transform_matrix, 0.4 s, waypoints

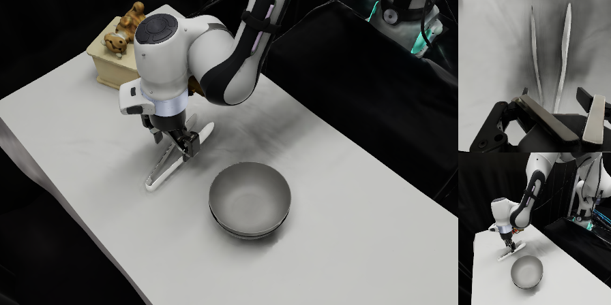R 628 -132 46, 2 0 -100, -21 98 0, 78. Camera 887 346 842, -37 -41 -84, -74 67 0
matrix: -0.977 -0.211 0.020 0.628 -0.211 0.977 0.002 -0.132 -0.020 -0.003 -1.000 0.046; gripper: 0.078

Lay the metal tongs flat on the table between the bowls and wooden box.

matrix: -0.978 -0.210 0.004 0.623 -0.210 0.978 0.001 -0.133 -0.004 0.000 -1.000 0.136
